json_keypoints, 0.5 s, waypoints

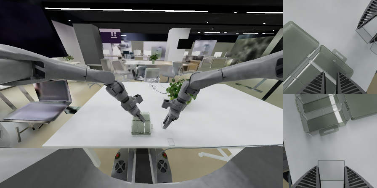R 172 -174 85, 0 28 -96, 94 -32 -9, 44. L 187 -4 116, 9 -47 -88, -77 -59 24, 19. Base. Camera -240 24 601, 87 -2 -50, -2 -100 2
{"right": {"points": [171.9, -206.8, 199.9, 141.5, -163.3, 87.5, 202.1, -183.8, 81.6]}, "left": {"points": [176.4, 53.0, 221.2, 171.9, -15.2, 120.6, 202.4, 8.1, 111.2]}, "base": [0.0, 0.0, 0.000]}

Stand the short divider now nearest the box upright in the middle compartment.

{"right": {"points": [180.6, -207.2, 212.1, 152.5, -147.5, 107.2, 212.4, -160.2, 102.0]}, "left": {"points": [167.9, 29.9, 225.9, 173.5, -52.4, 136.6, 195.0, -23.1, 119.9]}}
